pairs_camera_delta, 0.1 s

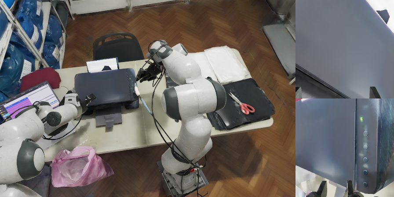R -52 -117 1252, -70 42 57, 70 25 67, 31. L -351 24 1221, 20 -20 96, 64 -72 -28, 89. Camera 1281, 0 -50 -87

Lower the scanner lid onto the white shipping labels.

R: position x=+0 y=+0 z=+0 rotation rx=-0.1 ry=+0.0 rz=+0.1 grip=+1 | L: position x=+6 y=+22 z=-19 rotation rx=-1.5 ry=-0.8 rz=-0.2 grip=-1
